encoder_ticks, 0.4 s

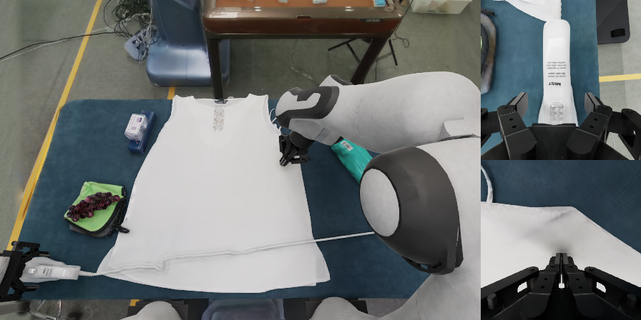R joints 4 27 1 -123 28 132 -10, 487 -144 24, -27 34 -90, -80 -61 1, 1. L joints 25 -2 41 -157 -3 146 118, 158 566 77, -2 -17 -98, -100 9 0, 70. Camera 151 3 837, 39 0 -92, -2 -100 -1
2092,2361,2062,646,2370,3551,1937,1,2328,2022,2509,262,2012,3708,3393,70

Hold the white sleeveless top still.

2092,2319,2055,637,2358,3528,1947,0,2346,1940,2505,265,2097,3641,3328,70
